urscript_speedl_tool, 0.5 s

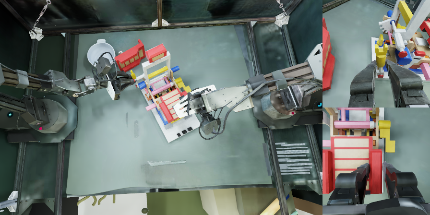R 90 718 225, -13 94 30, 89 -3 46, 20. L -118 763 320, 86 37 34, 45 -27 -85, 14. Camera 861, -1 97 26, 100 1 0

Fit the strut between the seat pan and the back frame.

speedl(in_tool([0.001, 0.002, 0.001, 0.00, 0.00, 0.00]), a=5) # right
rq_move(255) # right
speedl(in_tool([-0.010, 0.001, 0.005, 0.00, 0.00, 0.00]), a=5) # left
rq_move(255) # left
